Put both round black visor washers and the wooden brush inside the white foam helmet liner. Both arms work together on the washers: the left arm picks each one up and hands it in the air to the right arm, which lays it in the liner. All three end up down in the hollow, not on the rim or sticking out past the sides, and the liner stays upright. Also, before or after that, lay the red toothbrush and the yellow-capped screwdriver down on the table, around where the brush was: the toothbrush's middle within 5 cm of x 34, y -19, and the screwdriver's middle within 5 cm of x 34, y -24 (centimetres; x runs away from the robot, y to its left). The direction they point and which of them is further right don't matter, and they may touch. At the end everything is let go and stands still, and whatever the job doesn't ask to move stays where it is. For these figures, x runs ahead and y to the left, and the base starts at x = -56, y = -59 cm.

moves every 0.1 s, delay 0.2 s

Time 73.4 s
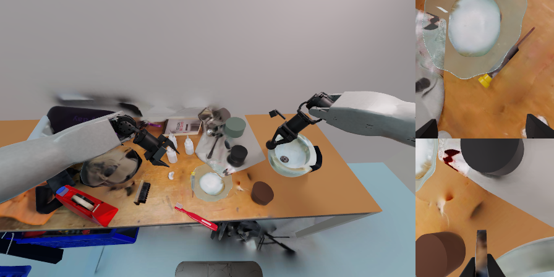C549 R571621348448585490555542572006e659549266 L467625332560579489438538432061e366566255 E500548

R539500503500494494495 L481503494501511507500
R526498505501498496495 L488500498500506504500
R526498503500497497495 L487500498501507505505
R531498502500494496495e503505495 L482502495501511507505
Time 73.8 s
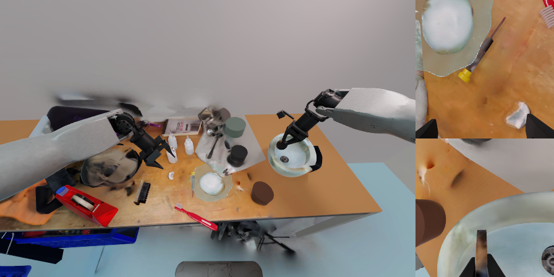C549 R583622348455588485552539576006e659549265 L461626330553583483427534440061e366566255 E500548

R530498503500494496495e503507495 L482502495501510507500
R528500503500496497495 L481501495501511508500
R530507499499495496495 L477502492502515509500
R523503500500496497495 L474503492502517510500
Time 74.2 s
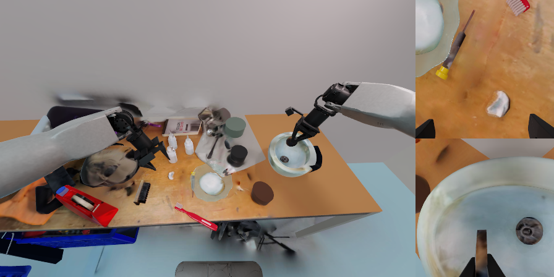C549 R593620349461590483548536580006e660550263 L455628328542588477417527451064e366565255 E500548

R515495504501498498495e502510495 L474503492501516510500
R506492504e501514496 L474503492501516511500
R504500500e501516496 L475503492502516510500
R504512493 L478504491502515509500
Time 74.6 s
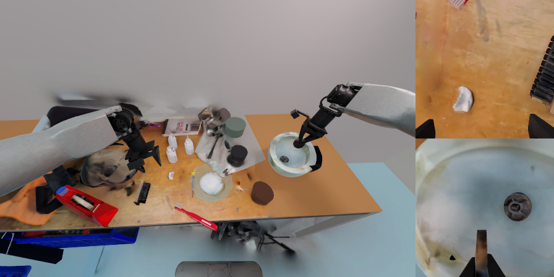C549 R600618351465592483544532584006e661552262 L443630324521593471404513475064e365564256 E500548

R504511493 L480506490501513508500
R503501499 L483510491501510506500
R502496502e500507498 L487513492501507505500
R501496501e500509497 L493508494500504503500
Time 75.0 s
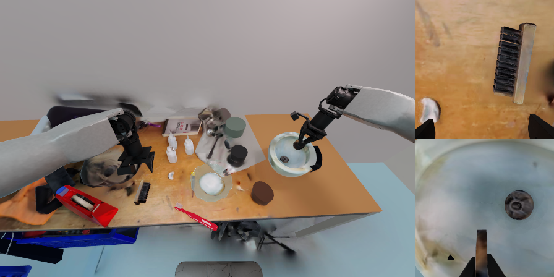C549 R601623348465592480545535582006e661556261 L436633322506595471400504492064e365564255 E500548

R501501498 L497509493
R503509494 L497510494
R502504497 L497510495500501501500
R501498500 L498507495
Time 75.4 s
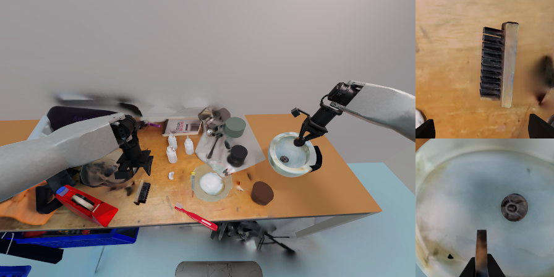C549 R600621349465592481545534583006e661558261 L433636321501596472400500497064e365564254 E500548

R501498500 L500505496
R501498500 L500505497
R501498500 L499507497
R501498500 L500505497
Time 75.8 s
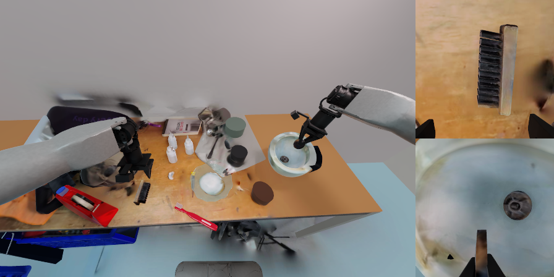C549 R601623349465592480545535582006e661558261 L433639319500596472400499497064e365565253 E500548

R502498500 L499504497
R501498501 L500504498
R501498500 L500502499
R500498500 L500501498
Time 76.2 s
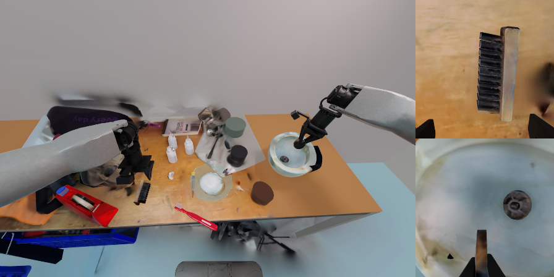C549 R601623349465592480545535582006e661558261 L433641319500596472400499498064e365566253 E500548

hold
R500498500
hold
R500498500
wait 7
R499502500 L498501499500501500500
R498506499 L497504498
R496516498 L495512495500502500500
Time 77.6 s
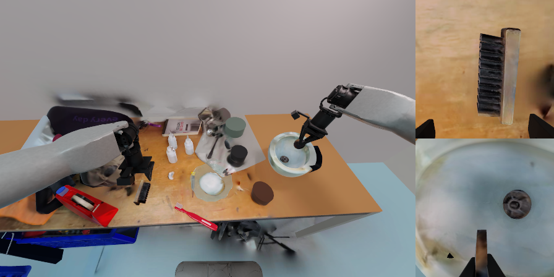C549 R601623349465592480545535582006e661558261 L433642318500596472400499498064e365566253 E500548

R495525497 L494518492500503499500
R493535494 L492523490499504500500
R491538493 L492523489499504500500
R492526495e496516501 L495515493
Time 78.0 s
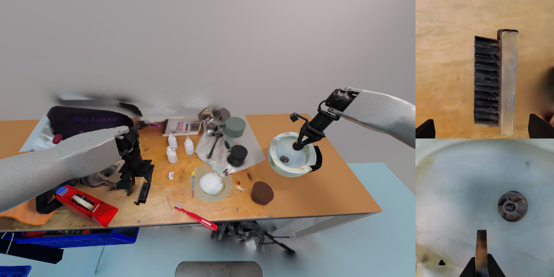C549 R601628349466592482547534582006e661560260 L431647317500596473400500502064e364567251 E500548

R493521496e497514500 L496512495
R495521497 L496511496500501500500
R495522496 L496510496
R494516496 L497506498
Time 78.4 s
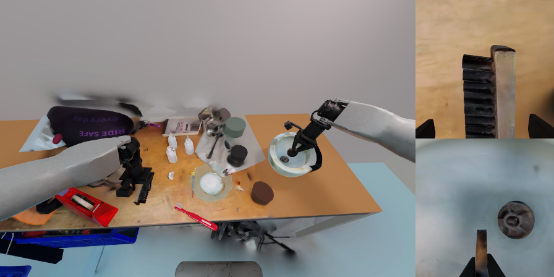C549 R599637348466592481547534582006e660566261 L430655313499596472400500505064e364569250 E500548

R494512497 L498502503
R495510498 L499501504
R496510499 L500503500
R496509499 L500504500
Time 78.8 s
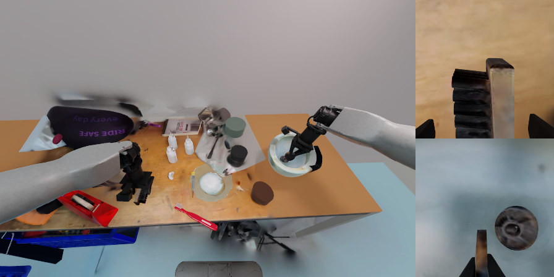C549 R598643347466592481547534582006e659568261 L429658311498596471400500506064e364569249 E500548

R496507499 L500503500
R496505498 L499503500
R496505499 L499503500
R497503499 L499502500
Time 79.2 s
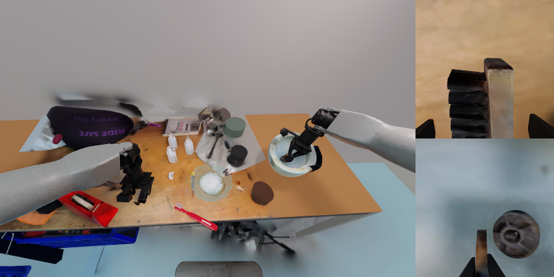C549 R598646346466592481547534582006e659569261 L429660311499596472400500506064e364569249 E500548

R497502499 L500501500
R497501500500499501519 L500500501500500500493
R497501500500499501519 L500499502500500500493
R497501500500499501516 L500499502500500500486
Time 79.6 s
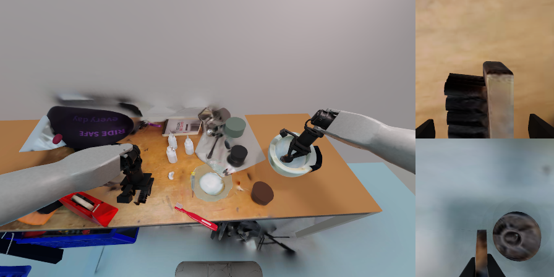C549 R598647346466592481546534582007e659569261 L428661311499596472400500506064e364570249 E500548

R497501499 L500498502500500500486
R497501499 L501498502500500500486
R497501499 L501498502500500500486
R497501499 L501498502500500500486
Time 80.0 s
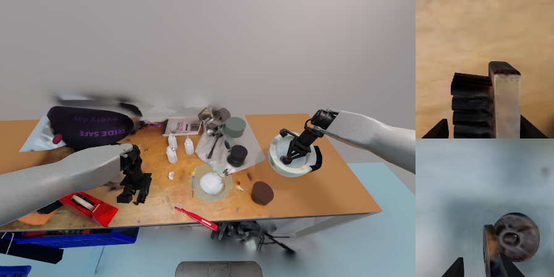C549 R598647346466592481546534582024e659569261 L428661311498596472400500506045e364570249 E500548

R497501499 L500498502500500500486
R498500499 L500498502500500500493
L500498502500500500493
L501498502500500500493
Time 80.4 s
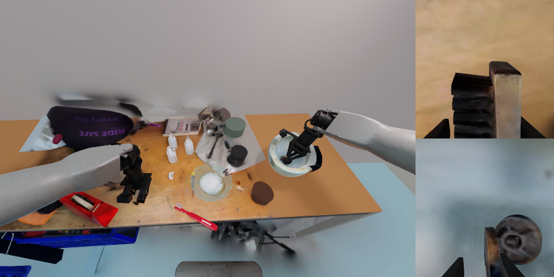C549 R597647346465592480546535582024e658569262 L428661311498596472400500506044e364570249 E500548

L501498503
L500498502
L500498502
L500498502
L500498502
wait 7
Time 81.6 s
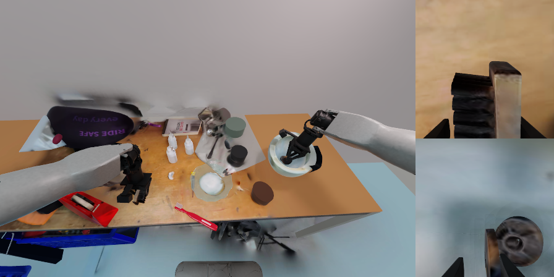C549 R597647346465592480545535582024e658569262 L428661311499596472400500506044e364570249 E500548

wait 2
R501495501 L500495500
R501492501 L500490500
R503483502 L500480499
R505476503 L500470501
R507469505 L500463503
R508466506 L498463505
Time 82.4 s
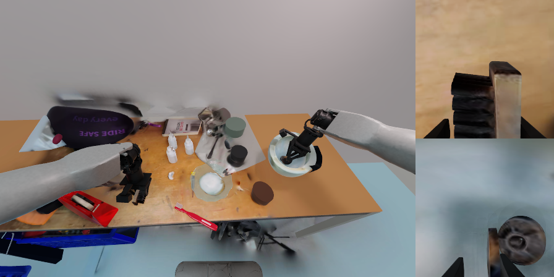C549 R597645346465591479545536582024e659569262 L429658310498595470400500506044e364568249 E500548

R507472504 L499473504
R505480503 L500484502
R504486502 L500491501
R503489501 L500494499
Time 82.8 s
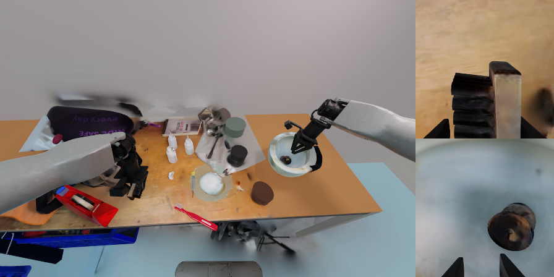C549 R599635348464591480545535582024e660565261 L429647312499596471400500506044e362564248 E500548

R503490501 L499494499
R503492500 L499495499
R503491501 L499496499
R503490501 L500495501
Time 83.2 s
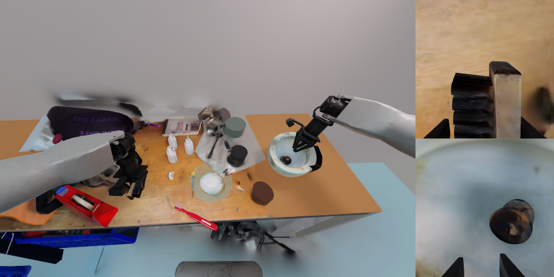C549 R599632348464591480544535582024e660564261 L429646311499596471400500506044e362563248 E500548

R503492501 L500496501e500503497
R502494501 L500496500e500503497
R502497500 L501498499
R502497499 L499502494
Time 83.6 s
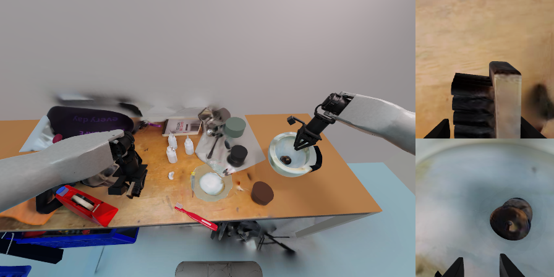C549 R599630349464591480544535582024e660563261 L429645313498596472400500506044e362563248 E500548

R501497499 L500498499
R501498500 L500496501
L501495502
L501495502
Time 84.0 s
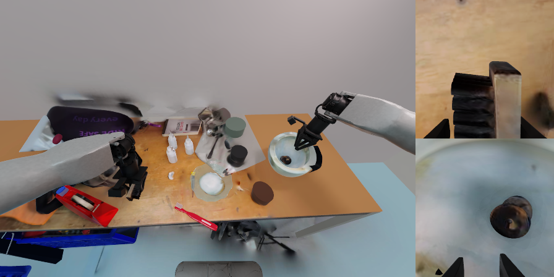C549 R600630348465592480545535582024e660563261 L428647310498595470400500506044e362564248 E500548

L501496501
L501496501
L500496501
L500497500
R500498500 L500497500e500502497
